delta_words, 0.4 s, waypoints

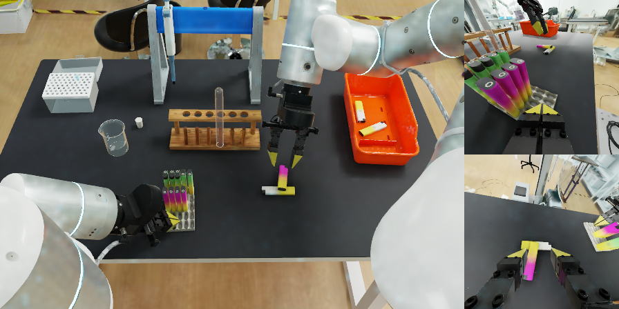R 132 787 618, -14 80 -58, -98 -17 -1, 42. L -124 839 481, 63 71 32, 44 1 -90, 0. Camera 859, 1 78 63, 100 -1 0

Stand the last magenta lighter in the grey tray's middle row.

R right 11 down 17 away 17 tipnear 4 cw 9 tipright 10 open 1 L tipnear 1
